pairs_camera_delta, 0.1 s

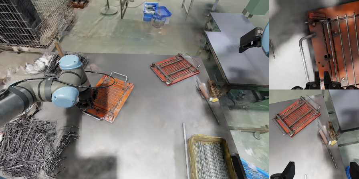R 394 -121 443, 11 15 98, 97 20 -14, 88. L -238 89 750, 1 61 79, 57 -65 49, 11. Camera 768, 0 -60 -80

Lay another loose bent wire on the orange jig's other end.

R: position x=+0 y=+0 z=+0 rotation rx=+0.0 ry=+0.1 rz=+0.1 | L: position x=-27 y=+37 z=-45 rotation rx=-1.1 ry=+11.1 rz=+14.2 grip=+1
